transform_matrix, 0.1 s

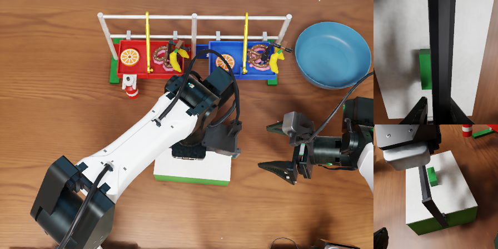R 242 -136 156, 18 88 -44, 94 -28 -19, 88. L 249 33 127, -3 1 -100, -100 9 3, 15. Camera 28 32 901, 33 1 -94, 1 -100 -1
right matrix: 0.290 0.940 0.178 0.242 0.380 -0.284 0.880 -0.136 0.878 -0.188 -0.440 0.156; gripper: 0.088
left matrix: -0.087 -0.996 -0.034 0.249 -0.996 0.087 0.014 0.033 -0.011 0.035 -0.999 0.127; gripper: 0.015

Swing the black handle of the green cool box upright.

right matrix: 0.289 0.941 0.178 0.242 0.378 -0.283 0.882 -0.136 0.879 -0.188 -0.437 0.156; gripper: 0.087
left matrix: -0.087 -0.996 0.008 0.256 -0.996 0.087 -0.003 0.024 0.003 -0.009 -1.000 0.137; gripper: 0.016
